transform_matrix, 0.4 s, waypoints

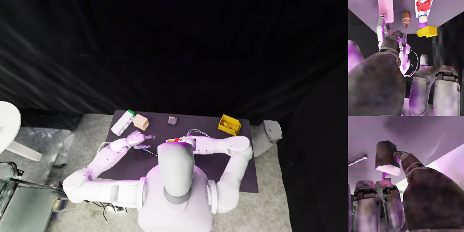R 289 55 92, 2 16 -99, -9 -98 -16, 19, tips -42 -81 196, -42 -109 197, -25 -78 97, -4 -80 91, 14 -84 82. L 358 190 201, 18 -64 -74, 70 -44 55, 56, tips -49 70 195, -48 138 196, -22 83 95, -3 85 90, 15 90 78. Camera -93 -1 1357, 50 3 -87, 4 -100 -1
right matrix: 0.995 -0.093 0.024 0.289 -0.095 -0.982 0.163 0.055 0.008 -0.164 -0.986 0.092; gripper: 0.019; thumb: -0.042 -0.081 0.196; index: -0.042 -0.109 0.197; middle: -0.025 -0.078 0.097; ring: -0.004 -0.080 0.091; little: 0.014 -0.084 0.082
left matrix: 0.686 0.704 0.182 0.358 0.625 -0.443 -0.643 0.190 -0.372 0.555 -0.744 0.201; gripper: 0.056; thumb: -0.049 0.070 0.195; index: -0.048 0.138 0.196; middle: -0.022 0.083 0.095; ring: -0.003 0.085 0.090; little: 0.015 0.090 0.078

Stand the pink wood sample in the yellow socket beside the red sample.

right matrix: 0.988 0.022 0.154 0.382 -0.057 -0.870 0.490 0.055 0.144 -0.493 -0.858 0.167; gripper: 0.001; little: 0.014 -0.085 0.082
left matrix: 0.686 0.705 0.183 0.358 0.626 -0.442 -0.642 0.190 -0.372 0.555 -0.744 0.201; gripper: 0.060; thumb: -0.049 0.071 0.195
